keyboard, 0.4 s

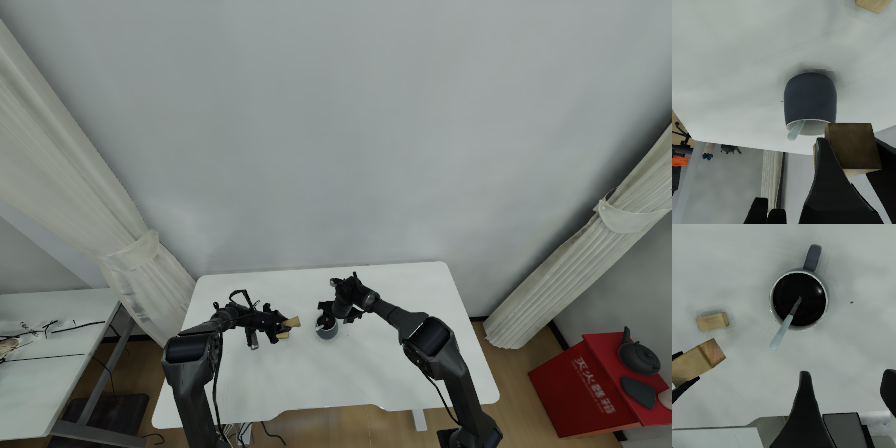R -12 904 411, -18 98 7, 97 19 -15, 53. L -193 956 408, 61 77 18, -36 6 93, 28. Camera 1117, -1 73 69, 100 1 0

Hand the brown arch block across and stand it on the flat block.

R> a7 f4 w9 i2 q16 z11 L> a39 f37 w15 i2 e8 j1 x16
